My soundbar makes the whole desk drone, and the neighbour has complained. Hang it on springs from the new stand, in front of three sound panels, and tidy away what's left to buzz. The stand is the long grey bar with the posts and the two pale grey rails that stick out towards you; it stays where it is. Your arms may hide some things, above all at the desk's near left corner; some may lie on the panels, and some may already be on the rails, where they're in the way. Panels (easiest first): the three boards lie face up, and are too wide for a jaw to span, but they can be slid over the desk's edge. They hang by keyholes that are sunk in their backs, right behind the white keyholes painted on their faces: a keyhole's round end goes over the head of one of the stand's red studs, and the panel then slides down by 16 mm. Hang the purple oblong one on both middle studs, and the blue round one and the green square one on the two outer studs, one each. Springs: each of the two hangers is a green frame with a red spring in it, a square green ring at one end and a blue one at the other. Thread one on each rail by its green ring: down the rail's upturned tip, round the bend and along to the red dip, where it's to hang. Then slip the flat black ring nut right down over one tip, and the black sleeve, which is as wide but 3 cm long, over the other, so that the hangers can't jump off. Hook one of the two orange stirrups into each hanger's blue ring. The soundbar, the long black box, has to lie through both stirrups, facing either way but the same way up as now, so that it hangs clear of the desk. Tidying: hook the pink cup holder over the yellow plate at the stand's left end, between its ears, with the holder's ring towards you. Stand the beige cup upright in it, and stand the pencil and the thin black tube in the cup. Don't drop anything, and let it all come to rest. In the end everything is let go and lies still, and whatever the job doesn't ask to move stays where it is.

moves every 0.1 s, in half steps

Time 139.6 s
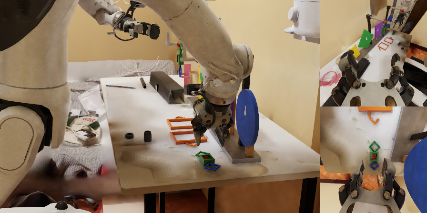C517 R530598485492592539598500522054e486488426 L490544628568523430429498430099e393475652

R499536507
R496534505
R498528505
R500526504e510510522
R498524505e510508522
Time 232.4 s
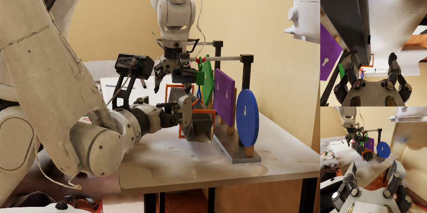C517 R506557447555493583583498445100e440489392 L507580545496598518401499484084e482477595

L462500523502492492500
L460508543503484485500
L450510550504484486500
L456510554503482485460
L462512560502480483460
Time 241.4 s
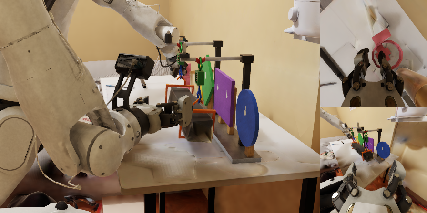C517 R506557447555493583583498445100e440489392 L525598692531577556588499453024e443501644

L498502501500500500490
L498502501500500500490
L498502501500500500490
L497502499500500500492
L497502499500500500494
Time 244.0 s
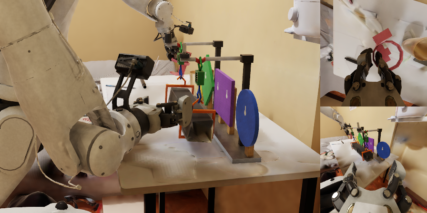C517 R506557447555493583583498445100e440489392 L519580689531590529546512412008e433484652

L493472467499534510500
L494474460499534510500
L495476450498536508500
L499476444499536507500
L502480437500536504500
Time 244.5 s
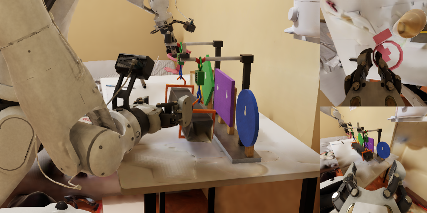C517 R506557447555493583583498445100e440489392 L517574677531593518515514402008e428480653

L506484428498536501500
L504490454498522501500
L507496455499520498500
L511498441498526496500e489510501
L510500440497524495500e489510501
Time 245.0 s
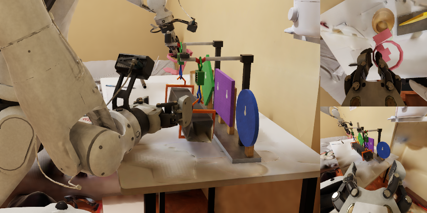C517 R506557447555493583583498445100e440489392 L519572663536593509492513401008e425480654

L515504444496520493500
L518510438495522491500
L521510438495522491500
L523518442493520488500
L526520447492518486500
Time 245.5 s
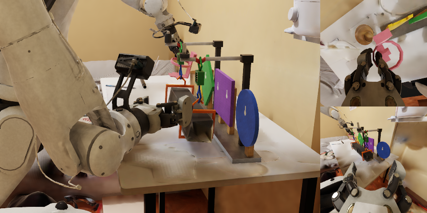C517 R506557447555493583583498445100e440489392 L525575648546589497475510404008e426481653

L521522454494516489500
L516518466496512493500
L514516476496508493500
L514514481496506493500
L511512483497506495500
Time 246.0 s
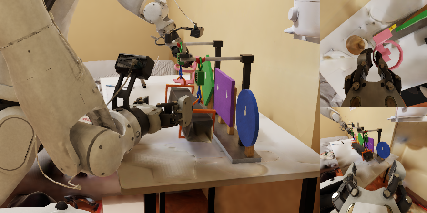C517 R506557447555493583583498445100e440489392 L529578641552585489468507406008e429483653

L508510486498506496500
L508508489498504496500
L507506492
L505506493499502498500
L505506493498504496500
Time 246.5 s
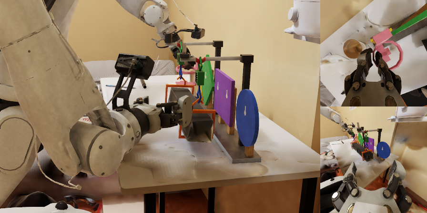C517 R506557447555493583583498445100e440489392 L531580638554583486465507406008e430484652

L505506493
L506506494
L504504495
hold
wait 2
L507504501499500498500
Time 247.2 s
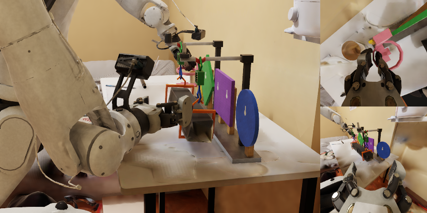C517 R506557447555493583583498445100e440489392 L532580637554582485464506407008e431485652

L516508500499498498500
L512514500
L506516499
L501512502
L501512502497500499500
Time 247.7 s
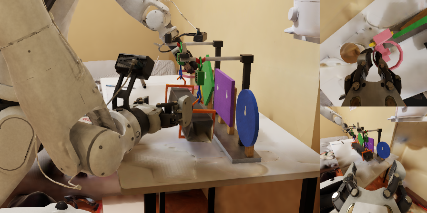C517 R506557447555493583583498445100e440489392 L534583637555582485465506406008e434486651

L503510501
L500512500497502499500
L501510497492504498500
L501510497488504495500
L500510500487502493500
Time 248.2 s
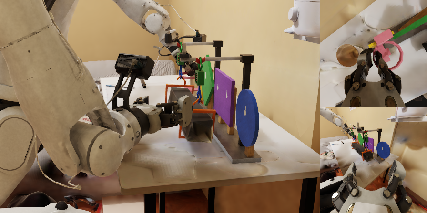C517 R506557447555493583583498445100e440489392 L534585636558579478463500407008e434488651

L500510500491502496500
L498506501
hold
hold
hold
L500502500500496500500
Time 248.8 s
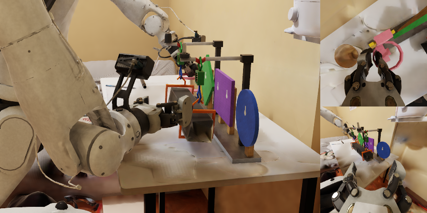C517 R506557447555493583583498445100e440489392 L534586636558577475463498407008e434489651

L501502502501492497500
L500504500
L498504501
L501506502
L501508502
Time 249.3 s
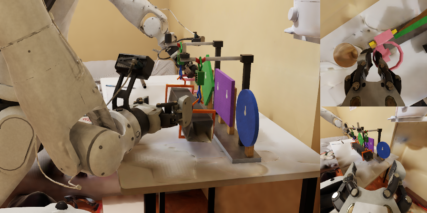C517 R506557447555493583583498445100e440489392 L534588637560577477466499406007e434489651

L500510500
L500510500
L500508500
hold
hold
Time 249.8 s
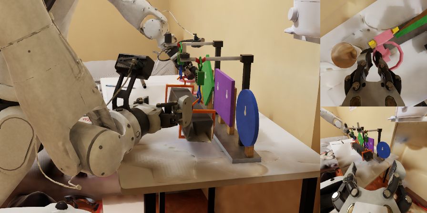C517 R506557447555493583583498445100e440489392 L534589636560577477466499406007e435490650

hold
hold
L500500500500500500517
L500500500500500500517
L500498500500500500512
hold
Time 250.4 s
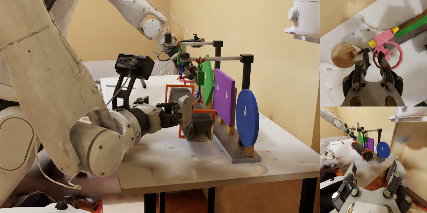C517 R506557447555493583583498445100e440489392 L534589636560577477466499406023e434489651

L493474504
L483448507
L486428528501498502500
L490422540501498506500
L505446559507494505540
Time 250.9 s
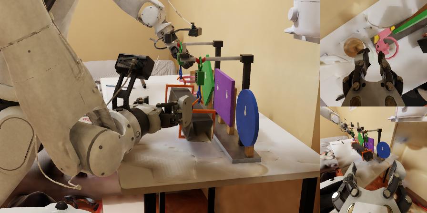C517 R506557447555493583583498445100e440489392 L530578642557580479467499406029e428484653

L518474566511490503540
L517492559512488505540
L518492545511490503540
L520500528503492501530
L521506518497494499515
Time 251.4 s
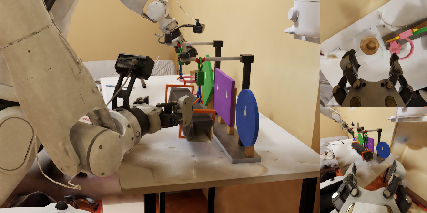C517 R506557447555493583583498445100e440489392 L534576654555583489475504403093e431484652

L517510511496494500500
L514510508496494500500
L513508507
L510506506497498499500
L509504504
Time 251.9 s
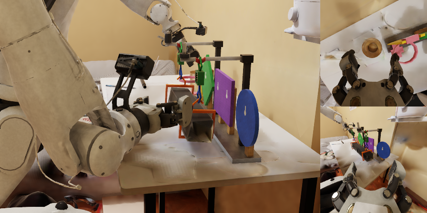C517 R506557447555493583583498445100e440489392 L537579656556582489478501402095e434486651

L509504504497496499500
L509504504
L509504504
L506500503
L504498500
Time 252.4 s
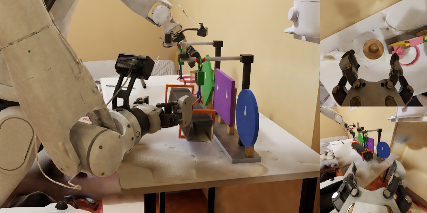C517 R506557447555493583583498445100e440489392 L538580657556582489480500402095e436487650

hold
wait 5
L506522499
L513540499498502501500
L508538498
L506532503501502502500
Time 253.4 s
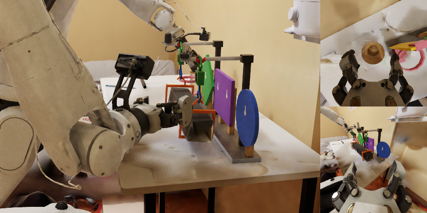C517 R506557447555493583583498445100e440489392 L541585656556582487478499402095e441490648

L505528502
L504528500
L503524501500502500500
L503520501
L499512503
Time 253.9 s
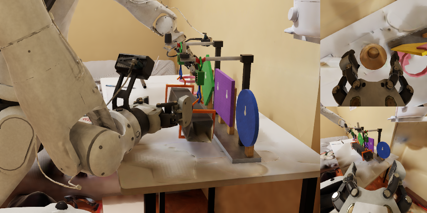C517 R506557447555493583583498445100e440489392 L543590656556582486477499403095e444494645

L498510501
L500512500
L500514500
L500512500
L499512503
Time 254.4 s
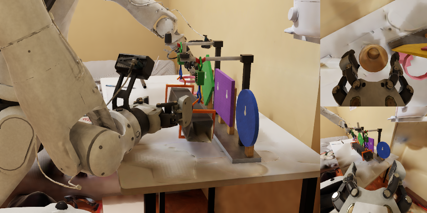C517 R506557447555493583583498445100e440489392 L543593656556582486477499403095e446495644

L500510500
L498506501501500502460
L498502501501500502460
L498502501500500500460
L498502501502500499460
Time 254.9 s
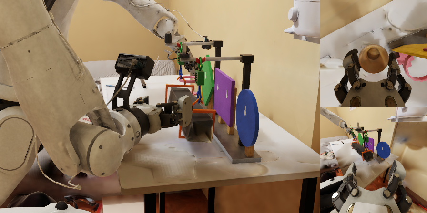C517 R506557447555493583583498445100e440489392 L543593656556582486477499403081e446496644

L498502501500500500460
L496502502501500502460
L496502502
hold
hold
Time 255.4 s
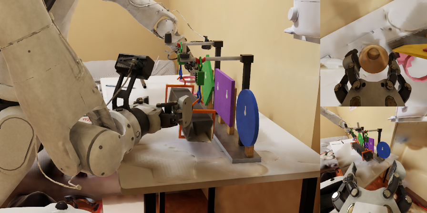C517 R506557447555493583583498445100e440489392 L543593656556582486477499403081e446495644

L496502502
L496502502
L496502502
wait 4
L499472503
L499442503502502499490
L517424506505514493490
L527428508509526491490
L522432506510530492490
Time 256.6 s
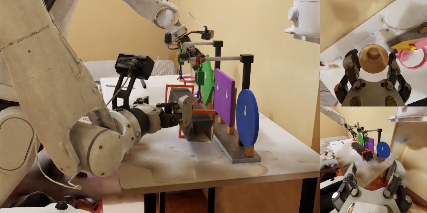C517 R506557447555493583583498445100e440489392 L543583657555582484467504406081e444490647

L514434508511532496490
L498428492505534502490
L487422480498532505490
L468424458492526511490
L456428440490520515490
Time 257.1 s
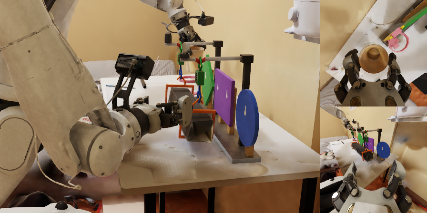C517 R506557447555493583583498445100e440489392 L537566652541586471440502420081e441483649

L457446430488508511490
L465462432488498507490
L464476435489496506490
L482482460494498501490
L493496463497492495490
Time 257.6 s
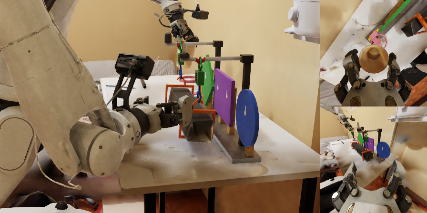C517 R506557447555493583583498445100e440489392 L528561639537587466442493419081e431479652

L496504459498484492490
L489506451497486495490
L491506459497490495490
L497502474498494496490
L502504483500494496490
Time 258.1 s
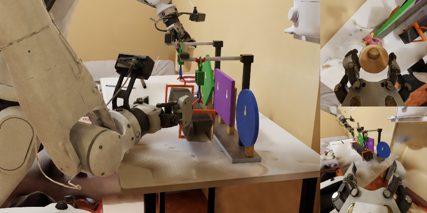C517 R506557447555493583583498445100e440489392 L527563631544585470451495413081e426479654

L506504485501492493490
L504506482501492493490e488510502
L503506485502494495490
L506502485499496494490
L505500488499496494490
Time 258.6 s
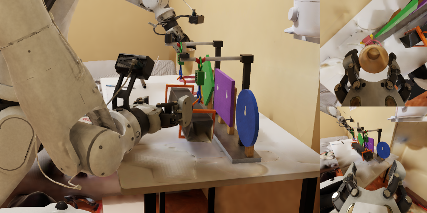C517 R506557447555493583583498445100e440489392 L527565629549583474456498410081e424480654

L506500490500494496490
L505500488500494496490
L506500490
L503498494
L505496497
